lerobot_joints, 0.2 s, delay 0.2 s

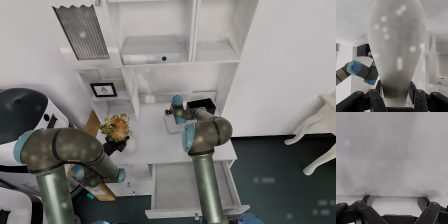R joints 99 -36 71 -151 -89 -2, 844 -38 6, 44 9 -89, -20 98 0, 84. L joints 91 -55 140 -256 -129 6, 499 281 195, 78 -61 -12, 61 79 0, 50. Camera -75 13 988, 69 -1 -72, -4 -100 -2
{"right_j1.pos": 98.7, "right_j2.pos": -36.5, "right_j3.pos": 70.5, "right_j4.pos": -151.4, "right_j5.pos": -89.2, "right_j6.pos": -2.0, "right_grip.pos": 95, "left_j1.pos": 91.4, "left_j2.pos": -55.3, "left_j3.pos": 139.6, "left_j4.pos": -255.9, "left_j5.pos": -129.4, "left_j6.pos": 6.0, "left_grip.pos": 57}

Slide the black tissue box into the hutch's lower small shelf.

{"right_j1.pos": 98.1, "right_j2.pos": -41.0, "right_j3.pos": 79.4, "right_j4.pos": -156.0, "right_j5.pos": -85.9, "right_j6.pos": -8.3, "right_grip.pos": 95, "left_j1.pos": 91.5, "left_j2.pos": -55.5, "left_j3.pos": 139.5, "left_j4.pos": -255.9, "left_j5.pos": -129.5, "left_j6.pos": 6.0, "left_grip.pos": 12}
